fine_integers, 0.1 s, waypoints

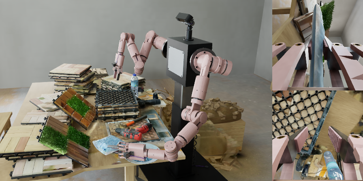R 355 -376 237, 20 0 -98, 17 -98 4, 45. L 621 408 107, 78 -62 -7, 4 -6 100, 17. Camera 944 1675 908, -32 -88 -34, -94 35 0
35549,-37605,23729,30952,2713,3162,4451,62057,40814,10655,15243,7182,6995,1665

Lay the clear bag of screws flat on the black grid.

35491,-37309,23726,31056,2848,3196,4592,61869,40423,11660,14906,7053,7094,0
